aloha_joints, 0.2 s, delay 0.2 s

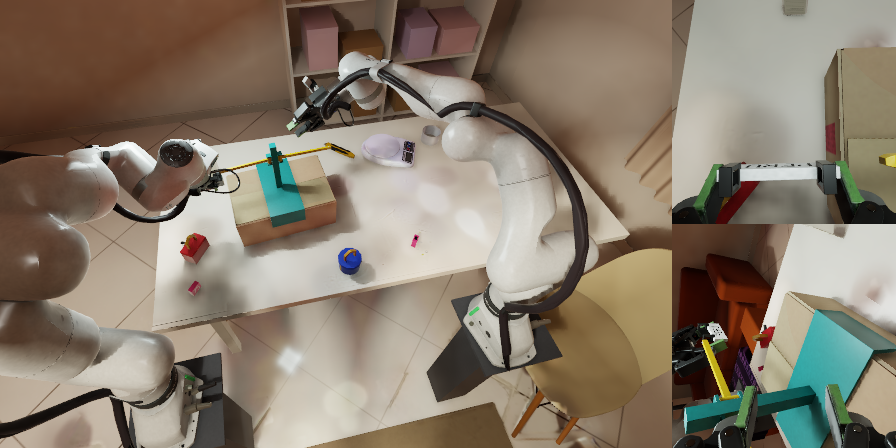R joints 4 53 30 -64 41 119 -22, 682 -2 271, -15 85 -50, 35 -43 -83, 50. L joints -18 -8 0 -145 40 159 -57, 517 321 229, 48 9 -87, 12 -99 -4, 75. Camera -306 84 1084, 57 -13 -81, -23 -97 0
[-0.307, -0.138, -0.007, -2.537, 0.699, 2.772, -0.997, 0.88, 0.068, 0.918, 0.530, -1.117, 0.720, 2.086, -0.384, 0.58]

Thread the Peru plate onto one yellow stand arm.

[-0.313, -0.126, -0.013, -2.506, 0.684, 2.772, -1.029, 0.41, 0.068, 0.918, 0.530, -1.117, 0.720, 2.086, -0.384, 0.59]
